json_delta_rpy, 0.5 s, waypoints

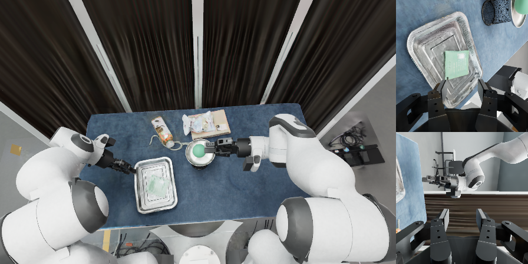R 416 -54 309, 6 100 0, 0 0 100, 43. L 398 288 144, -21 -64 -74, -23 -70 67, 47. Camera 50 -4 1171, 45 -1 -89, -5 -100 -1

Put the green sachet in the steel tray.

{"right": {"position": {"x": 0.1, "y": 0.0, "z": -0.2}}, "left": {"position": {"x": 3.1, "y": 0.6, "z": 0.7}, "rotation": {"roll": 0.0, "pitch": -0.1, "yaw": -0.2}}}
